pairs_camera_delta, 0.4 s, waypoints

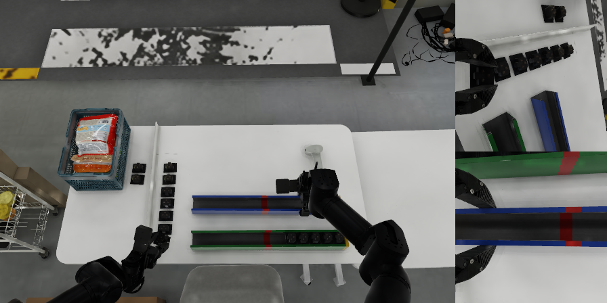R 287 205 1370, 1 45 89, 1 -89 45, 62. L -243 314 1289, 19 -18 97, 95 27 -14, 32. Camera 1362, -1 -45 -90

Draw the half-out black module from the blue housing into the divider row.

R: position x=+0 y=+0 z=+0 grip=-41 | L: position x=+0 y=+17 z=+18 rotation rx=-0.3 ry=-5.3 rz=-12.3 grip=-32
